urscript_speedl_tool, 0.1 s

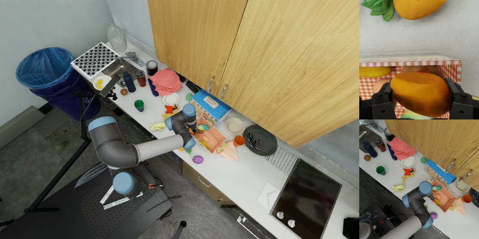R 92 1110 485, 12 99 -1, -64 8 76, 46. Camera 1272, 0 89 46, 100 0 0

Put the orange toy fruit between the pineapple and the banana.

speedl(in_tool([0.227, 0.146, 0.075, 0.03, 0.07, 0.46]), a=5)
rq_move(236)
